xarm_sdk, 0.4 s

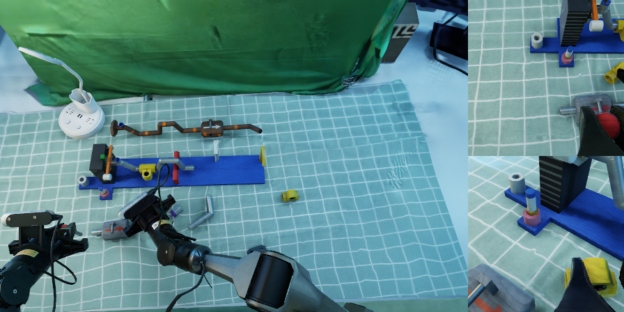R 325 205 52, 68 54 -49, 62 -79 -1, 34. L 223 322 190, 64 0 -77, 0 -100 0, 18. Camera 48 -27 902, 43 -3 -90, -3 -100 2
right.set_servo_cartesian([325.2, 205.1, 52.4, -179.4, -60.7, 37.6])
right.set_gripper_position(291)
left.set_servo_cartesian([223.1, 321.8, 190.3, 179.8, -39.8, 0.1])
left.set_gripper_position(150)

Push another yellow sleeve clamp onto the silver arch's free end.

right.set_servo_cartesian([325.7, 205.7, 46.0, -179.7, -60.2, 37.5])
right.set_gripper_position(277)
left.set_servo_cartesian([223.2, 321.7, 190.3, 179.9, -39.8, 0.0])
left.set_gripper_position(19)
